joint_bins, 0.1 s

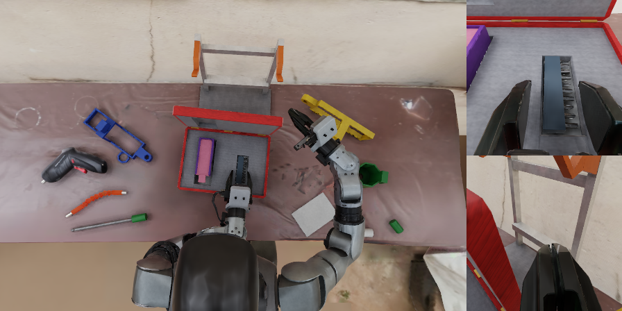R joints -35 -47 -6 -3 42 26 38, 382 -149 229, 74 67 -11, 67 -74 2, 0. L joints -20 10 -64 -25 -27 27 75, 239 -31 91, 94 -7 -34, -8 -100 -1, 39. Camera 158 2 860, 17 -1 -98, 4 -100 2

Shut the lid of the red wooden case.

128 128 128 128 128 128 128 0 126 131 141 114 115 141 131 125
